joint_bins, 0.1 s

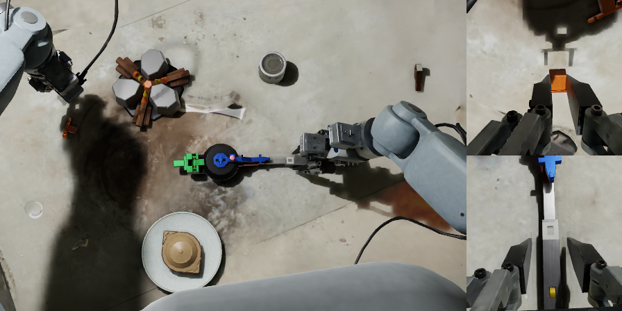R joints -55 53 -11 73 -8 -5 -49, 330 -153 20, 6 53 -85, 99 -13 -1, 35. L joints 4 -56 63 -49 33 -22 50, 557 334 85, 10 8 -99, -64 77 0, 14. Camera 117 19 1204, 20 -3 -98, -14 -99 0

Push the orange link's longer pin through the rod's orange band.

128 128 128 128 128 128 128 0 128 129 128 127 128 128 129 0
